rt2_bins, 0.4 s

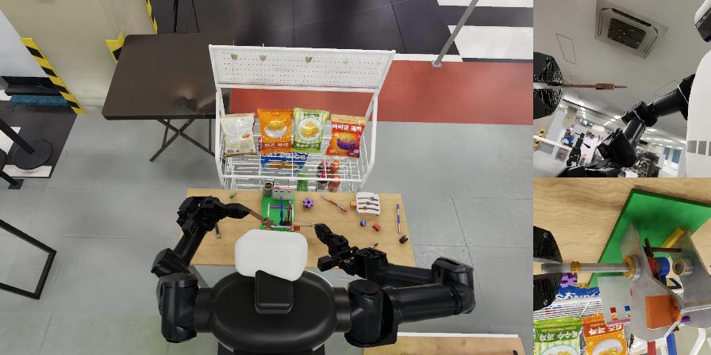R 387 -205 76, 77 47 -43, 50 -3 87, 11. L 355 80 309, -19 -92 33, -35 -25 -90, 4. Camera -112 20 1347, 50 -1 -86, 0 -100 1

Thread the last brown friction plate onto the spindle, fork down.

0 128 128 128 128 128 128 255 129 125 129 141 119 127 255
